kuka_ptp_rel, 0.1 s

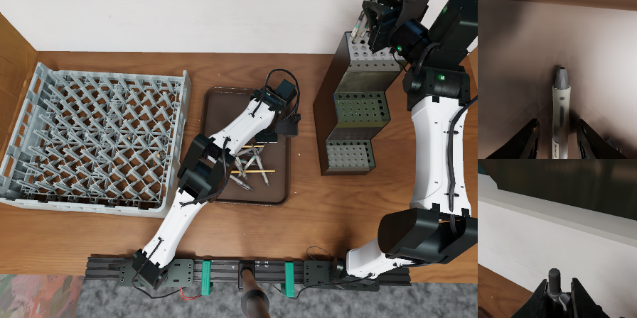R joints -8 100 104 -14 -36 -8, 525 -237 442, 88 45 -15, 46 -88 4, 14. L joints -37 147 127 -63 -4 52, 428 -50 20, 14 -1 -99, -99 -3 -14, 25. Camera 24 19 906, 34 1 -94, 2 -100 -1

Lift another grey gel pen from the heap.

R: PTP_REL {A1 -0.07, A2 -0.13, A3 -0.25, A4 0.30, A5 -0.13, A6 0.67}
R: GRIP(0.0)
L: PTP_REL {A1 0.00, A2 -0.04, A3 -0.10, A4 0.06, A5 0.00, A6 0.00}
L: GRIP(24.1)
